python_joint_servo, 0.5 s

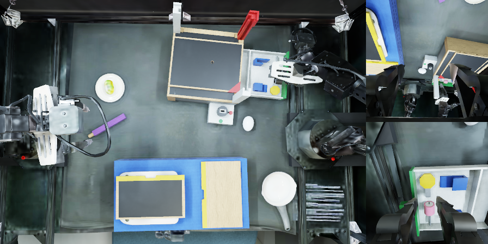R joints -57 -15 50 -2 52 43, 193 -340 73, 7 -1 -100, 13 99 0, 31. L joints 6 -37 27 0 71 -2, 30 214 292, 6 -49 -87, 99 13 0, 64. Camera -4 5 848, 8 -2 -100, 0 -100 2
right.servo_j([-0.993, -0.265, 0.878, -0.033, 0.901, 0.749])
right.gripper.move(0.031)
left.servo_j([0.106, -0.653, 0.466, 0.006, 1.242, -0.033])
left.gripper.move(0.064)

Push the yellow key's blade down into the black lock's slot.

right.servo_j([-0.977, -0.260, 0.864, -0.042, 0.891, 0.753])
right.gripper.move(0.030)
